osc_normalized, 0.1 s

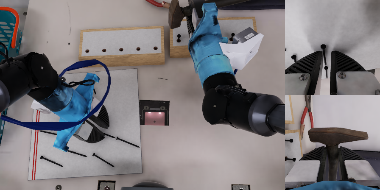R 412 -47 148, 96 18 -22, 23 -3 97, 20. L 193 150 17, -11 -33 -94, 95 -32 0, 13. Camera 1 -1 708, 37 8 -93, 4 -100 -7

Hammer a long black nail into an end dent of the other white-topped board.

[0.000, 0.000, 0.000, 0.000, 0.000, 0.000, 1.00, -0.005, 0.000, 0.001, 0.006, 0.005, -0.001, 1.00]
